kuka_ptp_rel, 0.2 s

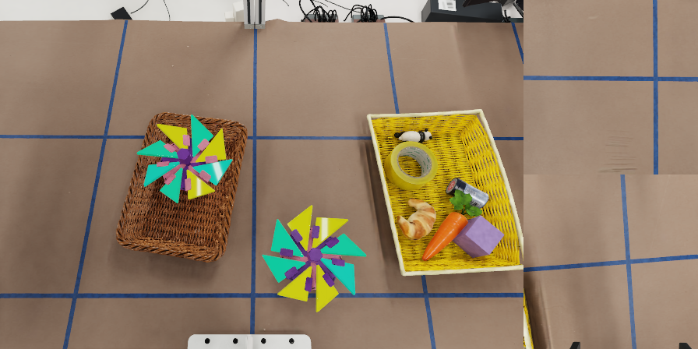R joints 89 -85 93 -97 135 7, 528 -785 237, -2 1 -100, -10 -100 -1, 87. L joints -92 -87 -91 -97 -132 -3, 490 869 232, 8 7 -99, 0 -100 -7, 87. Camera 189 -19 812, 35 -1 -94, -1 -100 1

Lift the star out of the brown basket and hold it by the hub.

R: PTP_REL {A1 -0.65, A2 -0.18, A3 0.74, A4 0.09, A5 -0.02, A6 0.80}
R: GRIP(55.0)
L: PTP_REL {A1 0.75, A2 0.50, A3 -0.94, A4 -1.06, A5 0.31, A6 0.69}
L: GRIP(47.8)
